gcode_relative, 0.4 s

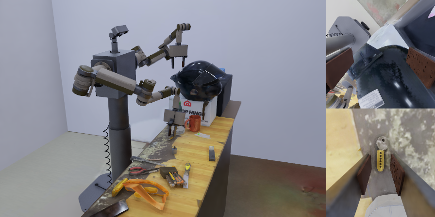R 388 20 29, -4 -26 -97, -98 20 -1, 29. L 289 470 406, -1 0 -100, 69 72 -1, 84. Camera 935 -1682 872, -32 88 -34, 94 34 0

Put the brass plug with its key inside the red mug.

T1 G91 G1 X0.9 Y-0.3 Z-8.7 A0.9 B-0.2 C-0.8 S0.0
